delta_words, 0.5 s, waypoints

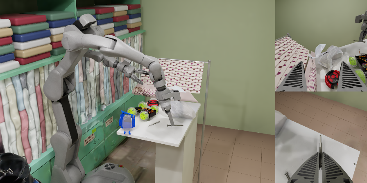R 214 786 1572, 30 95 2, 5 0 -100, 7. L 62 637 2025, 88 34 -33, -44 30 -85, 119. Camera 839, 0 34 94, 100 0 0

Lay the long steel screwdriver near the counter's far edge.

R right 28 down 14 near 3 ccw 17 close 7
